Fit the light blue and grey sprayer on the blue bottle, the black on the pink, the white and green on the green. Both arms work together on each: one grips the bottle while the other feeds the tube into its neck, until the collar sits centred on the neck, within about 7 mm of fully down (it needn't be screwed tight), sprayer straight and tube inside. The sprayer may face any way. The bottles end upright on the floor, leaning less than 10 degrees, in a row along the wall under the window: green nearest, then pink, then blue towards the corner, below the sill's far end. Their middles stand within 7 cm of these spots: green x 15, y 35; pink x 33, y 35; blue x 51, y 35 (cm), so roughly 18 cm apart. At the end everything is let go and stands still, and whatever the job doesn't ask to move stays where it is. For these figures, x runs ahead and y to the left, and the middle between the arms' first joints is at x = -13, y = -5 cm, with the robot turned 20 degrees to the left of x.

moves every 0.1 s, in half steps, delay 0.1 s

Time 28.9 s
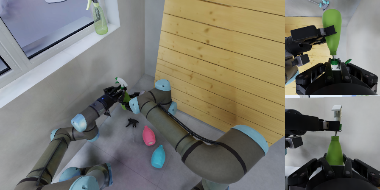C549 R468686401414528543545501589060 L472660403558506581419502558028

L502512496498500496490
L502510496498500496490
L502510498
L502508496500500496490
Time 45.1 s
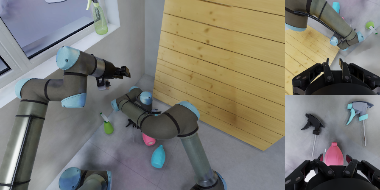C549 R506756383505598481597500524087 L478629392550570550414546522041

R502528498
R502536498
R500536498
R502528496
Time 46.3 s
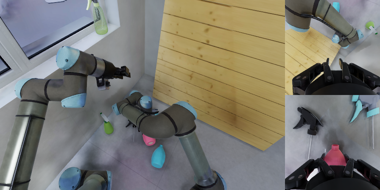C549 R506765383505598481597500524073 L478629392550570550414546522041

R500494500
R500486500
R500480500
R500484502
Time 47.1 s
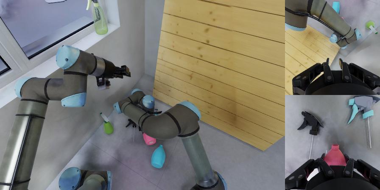C549 R507762383499599485597504523073 L479628392550570550414546522041

R509492505512504515490 L506496503
R509492505511502513490 L506496503
R509492505513502511490 L506498501
R506492503511502511490 L504496502
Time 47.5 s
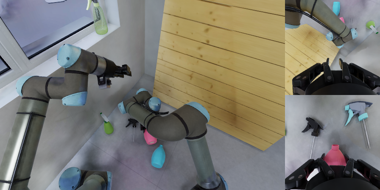C549 R509760384490599493597511522073 L479628393550570550414546522041

R506494503509502509490 L504498504
R506494503507500509490 L504496504
R504496504507500507490 L504500502
R504496504507500507490 L502498500
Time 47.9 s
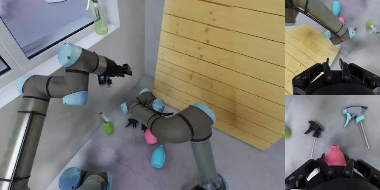C549 R510759385484599499596516522073 L480627393550570550414546522041

R504496502507502505490 L502500502
R506496501507502505490 L502498502
R506496501507502505490 L504498502
R504496504507500505490 L504498502
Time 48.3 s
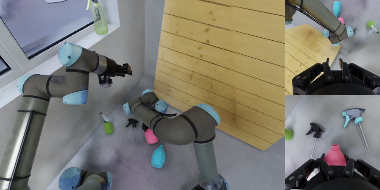C549 R510759385481598503596518522073 L480627393550570550414546522041

R504496504507500505490 L504498502
R504496504507500505490
R506496501507502505490
R504494502507502505490 L502500502
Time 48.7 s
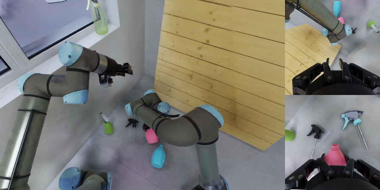C549 R511758385478597507595520522073 L481626393550570550414546522041

R504494502507502505490 L502498502
R504496502507500505490 L502498502
R504498502
hold
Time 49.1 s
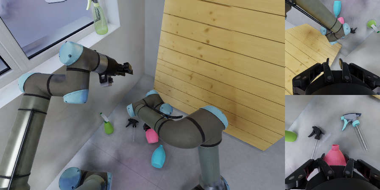C549 R511758386475596511595522523073 L481626394550570550414546522041

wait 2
R502498504502500502490
R507492513507502505490
R517484526515502512490
R528474539526502519490
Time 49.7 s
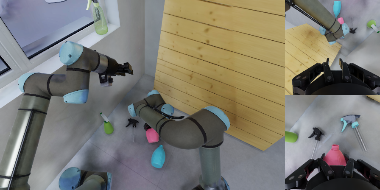C549 R512757387472595514594524523073 L481626394550570550414546522041

R539464550537502524490
R548450559545502526490
R561436564551502525490
R571422563557502522490
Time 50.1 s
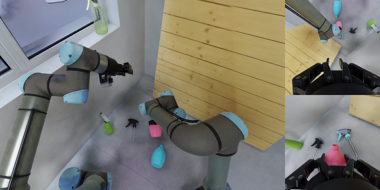C549 R519750397459584536590532529073 L481626394550570550414546522041

R582408558562502520490
R589398547564502516490
R596392534565502509490
R599390522565504505490
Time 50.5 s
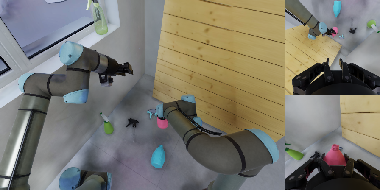C549 R534733407451559565587529540073 L481626394550570550414546522041

R596392510564504499490
R588398499560504498490
R577408490552504495490
R565424483542504494490
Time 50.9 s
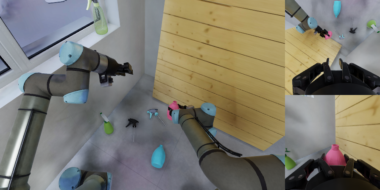C549 R551713409453529583588512546073 L481626394550570550414546522041

R547442483531504493490
R529466489520502496490
R512486495510502499490
R504498500
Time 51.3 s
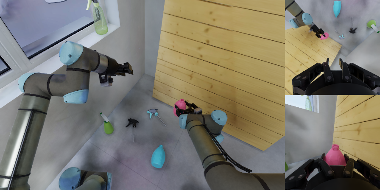C549 R559703406455514588589500545073 L481626394550570550414546522041

hold
hold
hold
L501518512496498502500
L504572542484498506500
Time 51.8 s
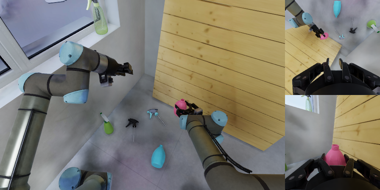C549 R559703406456513589589500545073 L481626394550570550414546522041

L510654577471496513500
L514738599458496520500
L518802593449496529500
L512710555464498520500
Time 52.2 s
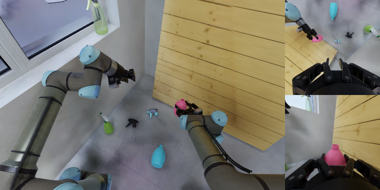C549 R559703406456513589589500545073 L483656407542583537409541512041

L511732533462498524500
L507768509461498530500
L507742505465500528500
L498726478467502528500
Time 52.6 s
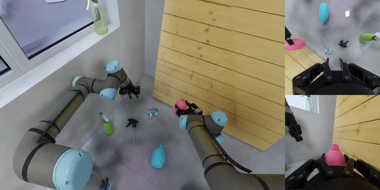C549 R559703406456513589589500545073 L485703413526596514403526502041

L492730457465504530500
L492704457469502527500
L487662451476504525500
L485632451482504520500
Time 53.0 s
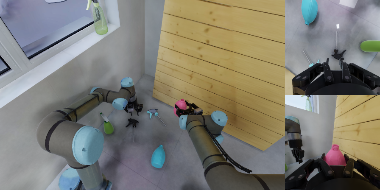C549 R559703406456513589589500545073 L484741407509599495400509500041

L485634447480504520500
L491556475491502509500
L497514494
hold
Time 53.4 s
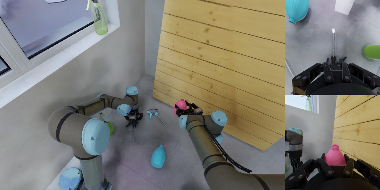C549 R559703406456513589589500545073 L482757400500599486400500501041

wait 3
L500508498
L500516498
L500528498
L500532498
L500534498
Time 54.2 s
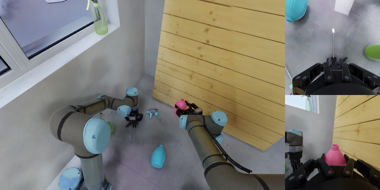C549 R559703406456513589589500545073 L482761400500599486400500502041

L500534498
L500534498
L500522498
L500514498
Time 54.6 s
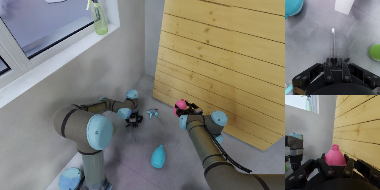C549 R559703406456513589589500545073 L482766400500599486400500502041

L500512498
L500512498500500500460
L500508498500500500460
L500502498500500500460
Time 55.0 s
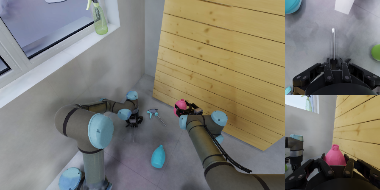C549 R559703406456513589589500545073 L482768400500599486400500502034

L500502498500500500471
L500502500500500500471
L500500500500500500471
L500488500
L500476500
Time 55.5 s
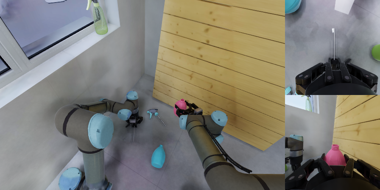C549 R559703406456513589589500545073 L482769400500599486400500502028

L500478500
L500478502511504489490
L502476502522508476490
L502468502529512467490
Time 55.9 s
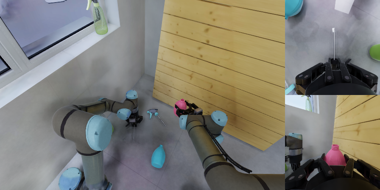C549 R559703406456513589589500545073 L482764400506599491400506504028

L502468504531514467490
L502470504531514467490
L502468504531516469490
L500480502518510480490
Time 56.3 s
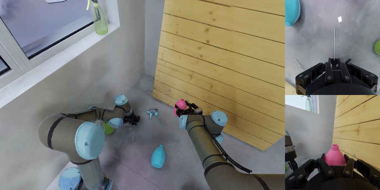C549 R559703406456513589589500545073 L482760400524597507404523514028

L500490502507504491490
hold
hold
hold
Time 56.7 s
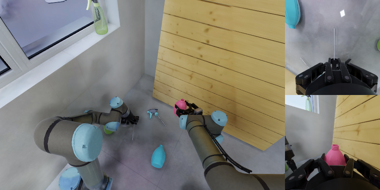C549 R559703406456513589589500545073 L483758401531595511406528519028

hold
L511486513506502497490
L545450544519508486490
L593392583539520472490
L638328606558530460490
L666270606571540452490
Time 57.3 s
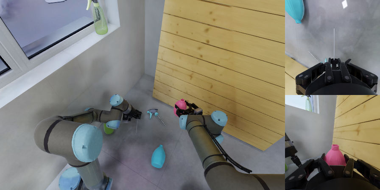C549 R559703406456513589589500545073 L493745410542588523411535530028

L613336563549528467490
L615312540555534466490
L624274515567542463490
L610300511559536468490
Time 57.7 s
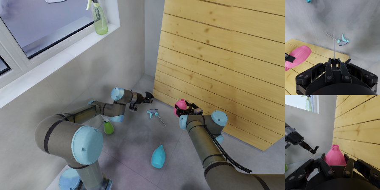C549 R559703406456513589589500545073 L516710422567563539430537561028

L594308478557538472490
L588304453559540472490
L601256427577550466490
L569320425560538476490
